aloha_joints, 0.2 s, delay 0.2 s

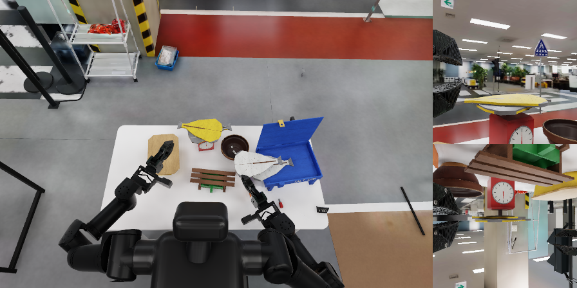R joints 26 -44 12 -110 62 -5 -23, 416 -194 155, 86 50 0, -1 1 100, 9. L joints -9 54 -34 -108 -43 5 10, 560 168 238, 87 -50 1, 0 -1 -100, 25. Camera -88 -32 1374, 49 -2 -87, 0 -100 2
[-0.154, 0.936, -0.588, -1.883, -0.752, 0.084, 0.182, 0.26, 0.452, -0.771, 0.210, -1.921, 1.077, -0.093, -0.399, 0.10]

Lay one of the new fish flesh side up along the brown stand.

[-0.154, 0.936, -0.588, -1.883, -0.752, 0.084, 0.182, 0.27, 0.450, -0.604, 0.325, -2.011, 1.230, 0.065, -0.298, 0.00]
